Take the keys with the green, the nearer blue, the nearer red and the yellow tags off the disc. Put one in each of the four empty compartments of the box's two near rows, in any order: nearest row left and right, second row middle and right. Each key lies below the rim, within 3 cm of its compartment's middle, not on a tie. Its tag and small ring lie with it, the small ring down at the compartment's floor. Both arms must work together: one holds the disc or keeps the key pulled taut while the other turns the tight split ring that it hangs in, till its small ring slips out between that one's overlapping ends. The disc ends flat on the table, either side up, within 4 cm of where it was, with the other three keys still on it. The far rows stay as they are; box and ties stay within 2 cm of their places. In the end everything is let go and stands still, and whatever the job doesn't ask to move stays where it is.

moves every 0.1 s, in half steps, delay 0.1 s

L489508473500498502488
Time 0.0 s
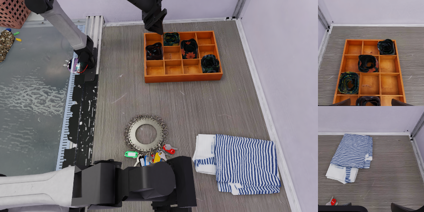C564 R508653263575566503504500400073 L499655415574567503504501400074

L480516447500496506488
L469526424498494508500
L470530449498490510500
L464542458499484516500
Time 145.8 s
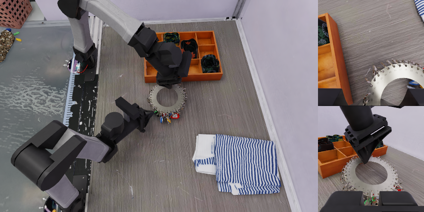C564 R490694340569518570572487432001 L508691370554584493475509404028

R509452514532494507499 L500498506
R507452514526496501499 L500498504
R507452514522498497499 L500498504
R507452512520498493499 L500498504
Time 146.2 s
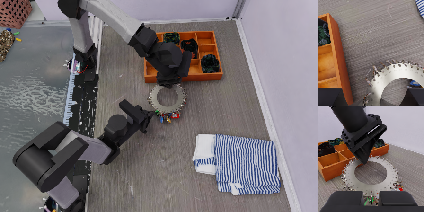C564 R490695340567518572574496432001 L508691370554584494475509404028

R507452512518498493499 L500498504
R507452512518498491499 L500498504
R507452512518500491499 L500498504
R507452512518500491499 L500498506
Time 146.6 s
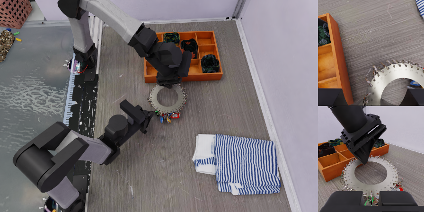C564 R490695340567518572574497433001 L508691370554584494475509404028

R507452512518500491499 L500498504
R509452512516500491499 L500498504
R509452512516500491499 L500498504
R509452512516500491499 L500498504
R509452512516500491499 L500498504
R507452512516500491499 L500498504
R509452512516500491499 L500498504
R509452512516500491499 L500498504
R509452512516500491499
R509452512516500491499
R509452512516500491499
R509454512514500491499
R510454510515500489499
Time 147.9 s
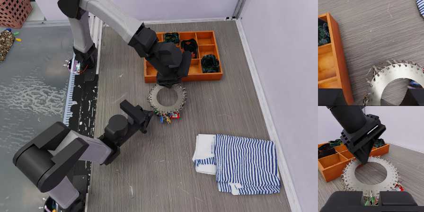C564 R490695341567518572574499433001 L508691371554584494475509404028

R510456510515500489499
R510456510515500489499
R510456510515500489499
R510458508512500491499
R510458508512500491499
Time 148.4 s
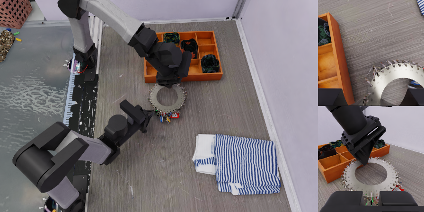C564 R490694341566517573574499433001 L508691371554584495475510404028

R510460508512500491499
R510460508512500491499
R512460507512502491499
R510460508512502491499
R510468506512502491499 L502496498
R508474504512500491499 L502494498
R506480504512500491499 L502492498
R504488502510500490499 L500492496
R502494500508502492499 L498494498
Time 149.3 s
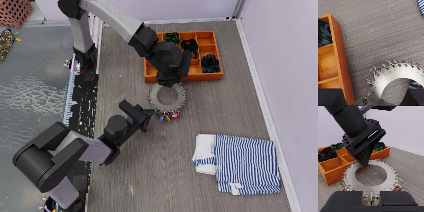C564 R490692341566514573574499433001 L508690371554584496475511404028

R500502498506502494499 L498494496
R498508498504500496499 L498494496
R498510498 L500492496
R498510498 L500492496
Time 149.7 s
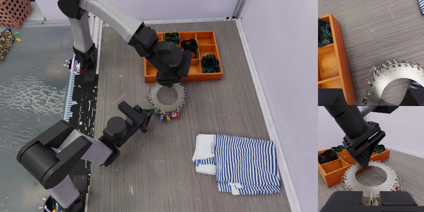C564 R490692341566511574574500433001 L508690371554584496475511404028

R498510498 L500494496
R498510498 L500494496
R498510496 L500494496
R498512496 L500494496
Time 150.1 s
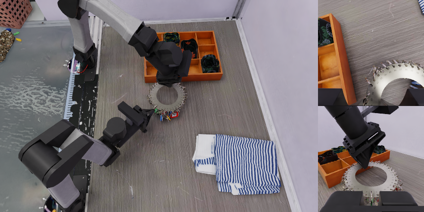C564 R490692341566510574575500433001 L508690372554584496475512404028

R498512498 L500494494
R498512498 L500494494
R498512498 L500494494
R498512498 L502494496
R498512498 L502494496
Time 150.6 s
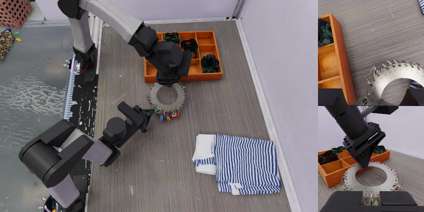C564 R490692342566510574575500433001 L508690372554584496475512404028

R498510498 L500494496
R498510498 L500494494
R498510496 L500494494
R498510498 L500494494
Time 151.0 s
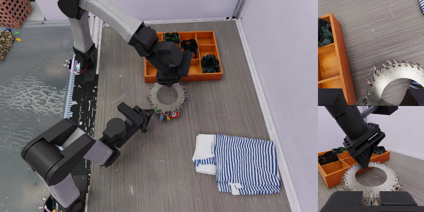C564 R490692342566508574575500433001 L508690372554584496475512404028

R498510498 L500494494
R498510498 L500494494
R498510498 L500494494
R498510498 L502494494
R498510498 L500494494
R498510498 L502494496
R498510498 L502494496
R498510496 L502494496
R498508498 L500494494
R498508498 L500494494
R498508498 L502494494
R500508498 L502494494
R500510496498502502514 L502494494
R498512498498502502510 L502494494
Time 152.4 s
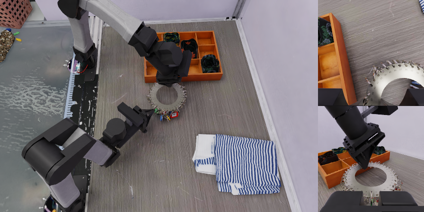C564 R490692342566508574575500433001 L508690372554584496475512404028

R498514498498502502509 L502494494
R498520496494502504495 L504494492
R493524486492502506500 L504492492
R485524477492500506500 L504492494
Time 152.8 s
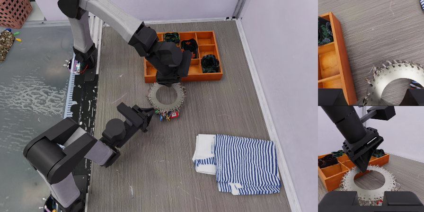C564 R491691342567505574574500433009 L507690372553585497475512404028

R479524473492500506500 L506492494
R481516475494500506500 L506492494
R483506481 L506492494
R489498487 L506492494
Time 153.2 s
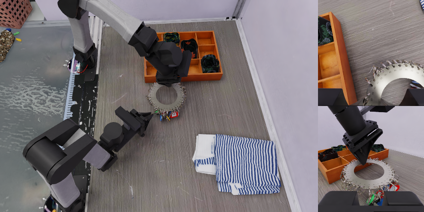C564 R488694338567509574574500433009 L507690372553585497475512404028

R489500487 L506492494
R489504485 L506492494
R485506483 L506492494
R487506487 L506494494
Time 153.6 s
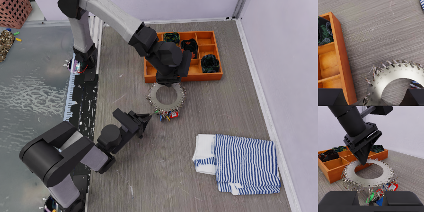C564 R487693336567508574574500433009 L507690372553585497475512404028

R492504492 L506494494
R494504496 L506494496
R496506496 L506494496
R496506496 L506494496
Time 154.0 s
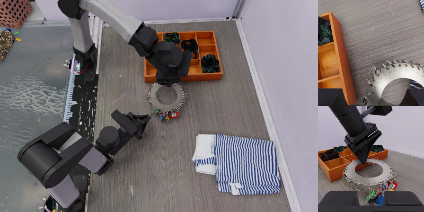C564 R486693335567508574574500433009 L507690372553585496475512404028

R496508496 L506492494
R496508496 L504494496
R496508496 L504494496
R496508496 L506494496
R496508496 L506494496
R496508496 L504494496
R496508496 L504494496
R496508496 L504494496
R496510496496500504500 L506494496
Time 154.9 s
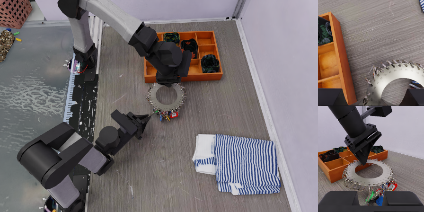C564 R486692335567507574574500433009 L507690372553585496475512404028

R494514496494500504500 L506494496
R494516496494500504500 L504494496
R496514496494500504500 L504494496
R496514496494500504500 L504494498
R496512498494500504500 L504494498
R496512496494500504500 L504494498
R496514496494500504500 L504494496
R496514496494500504500 L504494496
R496514496494500504500 L504494498
R496514498494500504500 L504496498
R496514496494500504500 L504496498
R496514498494500504500 L504496496
R496514498494500504500 L502496498
R496514498496500504500 L502496498
R498514496496500504500 L502488498
R498512496494500504500 L502480498
R498512498494500504500 L502474498
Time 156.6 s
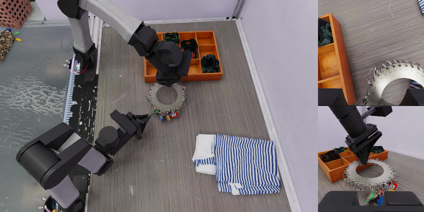C564 R486692335567507574574500433009 L508689371554584496475511404028

R498512498496500504500 L500470500
R498514496496502504500 L496470502
R498514498494500504500 L492474504
R498514498494500504500 L492474504
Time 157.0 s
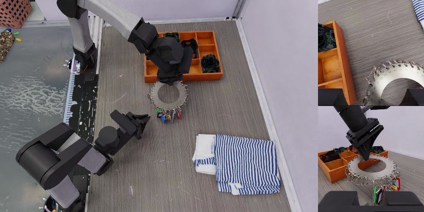C564 R486692335567507574574500433009 L509685371556583495475511404028

R496514498494500504500 L490476504
R496514498494500504500 L490484504
R498514498496500504500 L490490504
R498514498496500504500 L492496504
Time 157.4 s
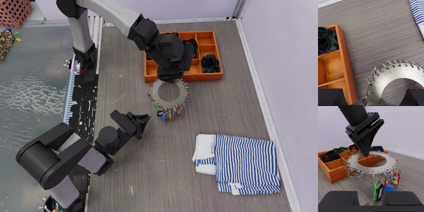C564 R486692335567507574574500433009 L509682371555583495475511404028

R498514498494500504500 L492498504
R498514498494500504500 L494498504
R498514498494500504500 L496498502
R498514498494500504500 L496498502
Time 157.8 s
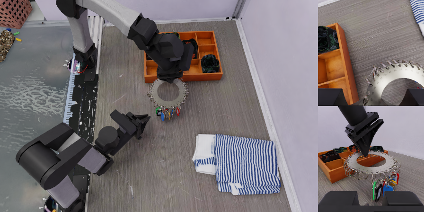C564 R486692335567507574574500433009 L509681371555584495475511404028

R498514498496500504500 L496498502
R498514498496500504500 L496498502
R498514498496500504500 L496498502
R498514498494500504500 L496498502
R498514498494500504500
R498514498494500504500
R498512498496500504500
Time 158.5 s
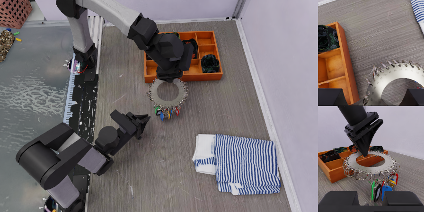C564 R486692335567507574574500433009 L508681371554584496475511404028

R498512498496500504500
R498510498
R498510498
R498510498
R498508498
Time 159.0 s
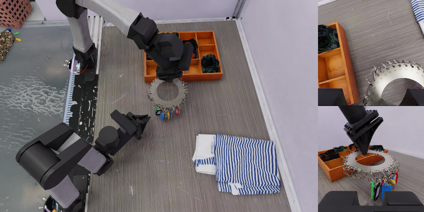C564 R486693335567508574574500433009 L508681371554584496475511404028

R498508498
R498508498
R498506498
R498506498
R498506498
R498506498
R502500502485500511500 L500504498
R504496504475500521500 L500506498
R508488508467500528500 L500510500
R508496510460500534500 L502514500
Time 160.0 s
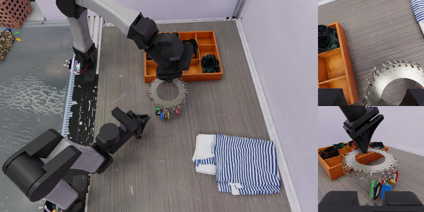C564 R486690336567513573574499433009 L508681371554584496475511404028

R500528502450500544500 L502516500
R492552492444500551500 L500520500
R489554485443500553500 L500524500
R485540483446500552500 L498528500
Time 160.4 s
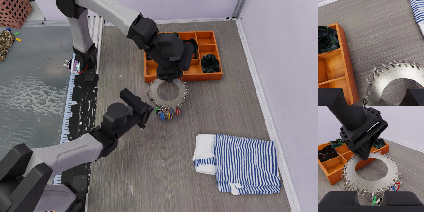C564 R489684340564533569574499433009 L508681371555584495475511404028

R487528483450500548500 L496528502
R487526483450500548500 L496526502
R487534481448500548500 L496522502
R485534477448502550500 L496522502
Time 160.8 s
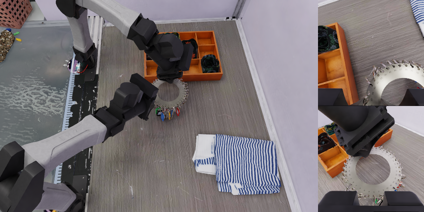C564 R490682342556557561574498433009 L509682371555583495475511404028

R485528475452502546500 L496522502
R485522477456502544500 L496522502
R485520477464502536500 L496522502
R487516479466502534500 L496522502
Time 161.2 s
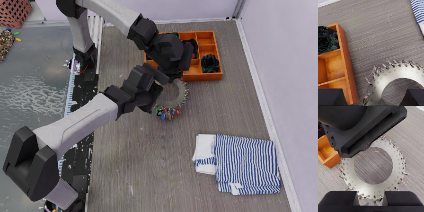C564 R490682342544577547575497434009 L509682371555583495475511404028

R487512479466502536500 L494520502
R491508484468502533500 L498514500
R491510482479502525500 L500508500
R485514477485502517500 L502504500
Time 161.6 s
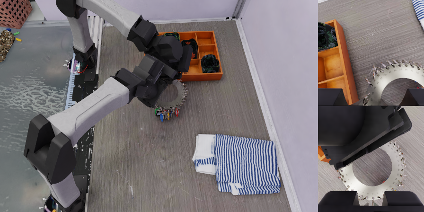C564 R491681343534587536575498434009 L508684371554584495475511404028

R487516477489502514500 L502506500
R497510488494502508500 L500506500
R502508496498502506500 L500506500
R504506498 L500506500
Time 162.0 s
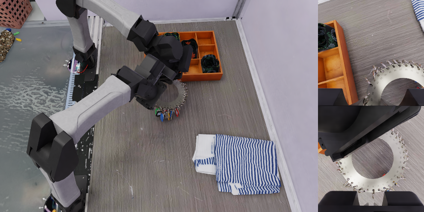C564 R488682340530590531575497434009 L508684371555584495475511404028

R506506500 L500506500
R506506500 L500506500
R506506500 L500506500
R506506500 L500506502
R506506500 L500506502
R506504500 L500506502
R504504502 L500506500
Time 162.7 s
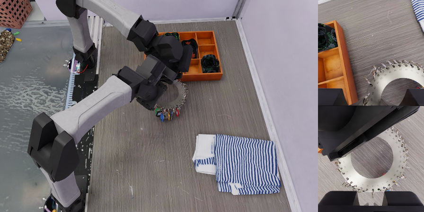C564 R489682340529591530575498434009 L508684371555584495475511404028

L498506500
R500498504 L498506500
L500506502
L500506502
L500506502
L500504500
L500506502
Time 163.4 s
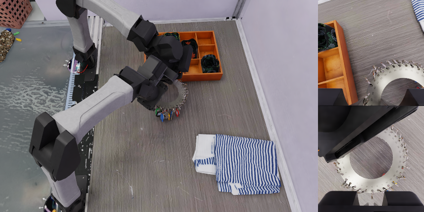C564 R489682339529591530575499434009 L508684371555584495475511404028

L500504502
L500506502
L500504500
L500506500
L500506500
R502502502 L500506502
R506506504 L500506502
R508508506 L500506502
R510508506 L498506500
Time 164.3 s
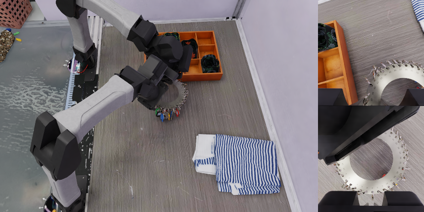C564 R489683340528591530575499433009 L508684371555584495475511404028

R512506507 L498506500
R514504509 L500504500
R514502507 L500504502
R510500502 L500504502
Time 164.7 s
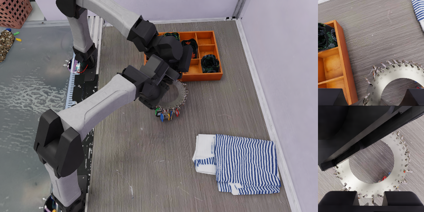C564 R490684341528591530575499433009 L508684371555584495475511404028

R508500500 L500504502
R508498500
R508498500
R508498500
R508498500
R508498500
R506498502
R506498502
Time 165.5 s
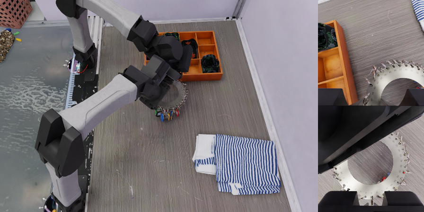C564 R491684341528591530574499433009 L508684371555584495475511404028

R504498502
R502498502
hold
hold
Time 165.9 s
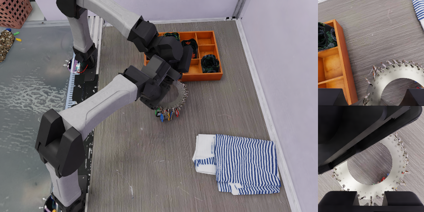C564 R491684341528591530574499433009 L508684371554584495475511404028

hold
hold
R502500502500500498490
R502500500500500500490
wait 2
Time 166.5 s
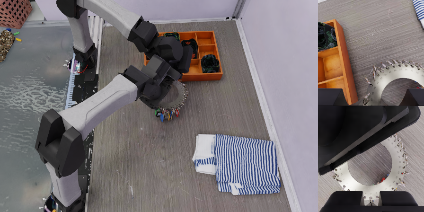C564 R491684341528591530574499433001 L508684371554584495475511404028

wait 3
R498498498508500492499
R498496496517500483499
R496496496525500475499
R496488496529500473499
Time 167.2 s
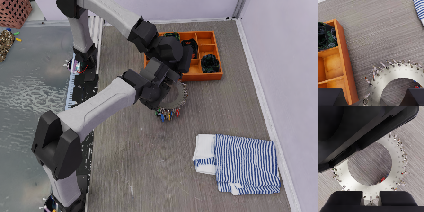C564 R491685342530589533574500433001 L508685371554584496475511404028

R498486500531500471499
R500488504531500469499
R502488504531500469499
R502486504531500469499
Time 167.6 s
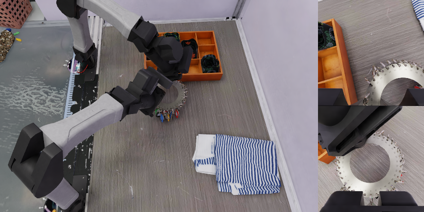C564 R490686340541579545574500433001 L508685371554584495474510404028

R502486504531500469499
R502486506532500467499
R502484506534500468499
R502484506534500468499
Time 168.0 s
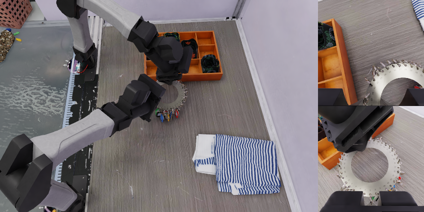C564 R490686340551564558574501433001 L508685371554584495474510404028

R502482504534500468499
R500482506534500468499
R500480506534500466500
R504472510538502464500
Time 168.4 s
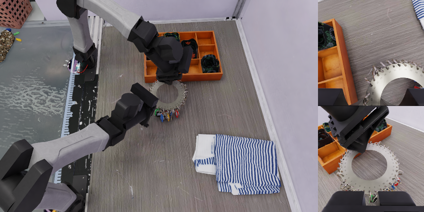C564 R490688339557551564574501433000 L508685371554584495475511404028

R507462512540502462500
R507460512542502462500
R503466512540500462500
R500474510538500464500
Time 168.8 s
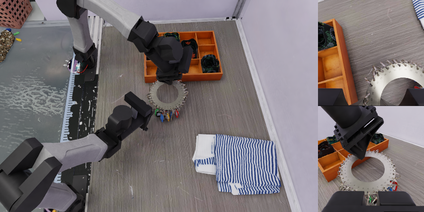C564 R491689339564532570574500433000 L508685371554584495475511404028

R500470508529500473500
R498466508521500481500
R496462506517500487500 L500498496
R496468506513500489500 L498500496
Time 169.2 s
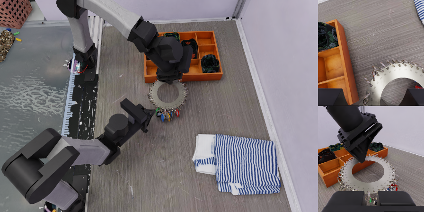C564 R492689340567516573574500433000 L508684372555584497476512404028

R494478504508500492500 L498500496
R492488502506500494500 L496500496
R490496500 L498500498
R490500498
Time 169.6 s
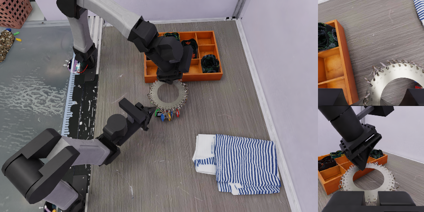C564 R492685341567510574574500433000 L508684371555584496476512404028

R490504498
R488506497
R488508497
R488508497
R488508497
R488508497
R488508497
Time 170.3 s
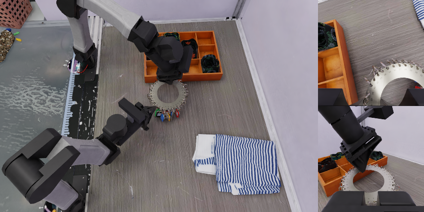C564 R493684341567508574574500433000 L508684371554584495475511404028

R490508496
R494506496
R498502496
hold
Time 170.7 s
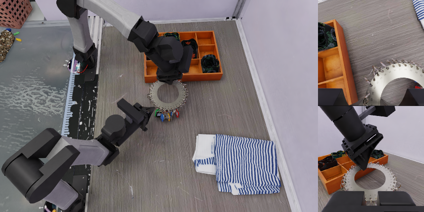C564 R491685341567509574574500433000 L508684371554584495475511404028

hold
R498500496500500500514
R496500496500500500512
R498502498487500511511 L500500500498500500490
R500502500477500519500 L500502500496500502490
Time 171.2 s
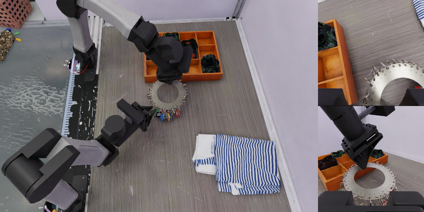C564 R491686340567510574574500433016 L508685371554584495475511404028

R500500500469500529500 L500502498494502504490
R498498500464500532500 L500504498492502504490
R492512492458500538500 L502504500492500504490
R485530483452500544500 L504504502492500504490
